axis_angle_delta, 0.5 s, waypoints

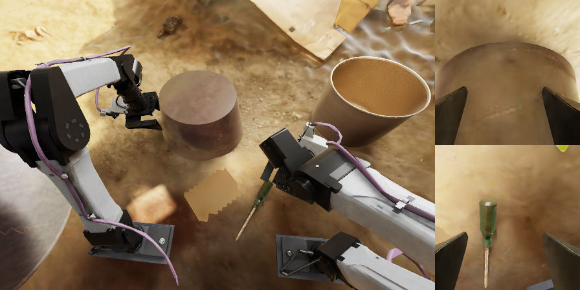R 182 -168 125, 38 -19 -91, -43 -90 1, 86. L 407 278 89, 0 3 -100, 98 19 1, 87. Camera 48 -18 647, 42 10 -90, 8 -99 -7

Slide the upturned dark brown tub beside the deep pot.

right position: 0.1 0.1 0.1; rotation: 0.17 0.51 0.84 0.2; gripper: 8.7
left position: 2.2 -8.6 3.7; rotation: -0.87 -0.43 -0.24 10.3
